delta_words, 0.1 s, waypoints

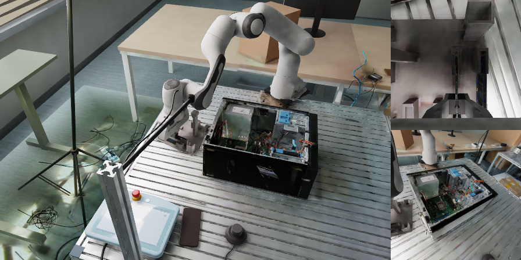R -98 955 1088, 0 100 0, -54 0 -84, 3. Camera 988, 0 65 76, 100 0 0

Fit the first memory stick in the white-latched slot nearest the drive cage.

R up 20 tipaway 0 close 3
